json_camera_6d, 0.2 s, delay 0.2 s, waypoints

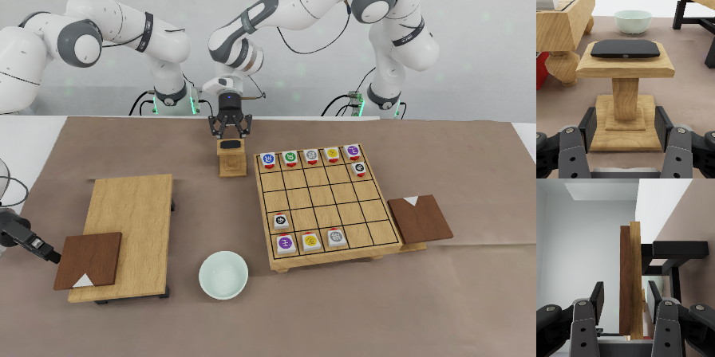R -493 172 788, 89 37 -25, -2 59 81, 45. L -115 -107 1085, 6 97 -24, -100 5 -6, 57. Camera 873, 2 -59 -81
{"right": {"position": [-0.493, 0.172, 0.788], "rotation": [-0.448, 0.718, -0.532, -0.017, 0.588, 0.809], "gripper": 0.045}, "left": {"position": [-0.115, -0.107, 1.085], "rotation": [0.045, -0.245, -0.969, -0.997, 0.048, -0.058], "gripper": 0.057}}

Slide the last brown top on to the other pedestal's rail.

{"right": {"position": [-0.468, 0.182, 0.781], "rotation": [-0.450, 0.719, -0.530, -0.012, 0.589, 0.808], "gripper": 0.044}, "left": {"position": [-0.114, -0.085, 1.081], "rotation": [0.053, -0.229, -0.972, -0.996, 0.051, -0.067], "gripper": 0.058}}
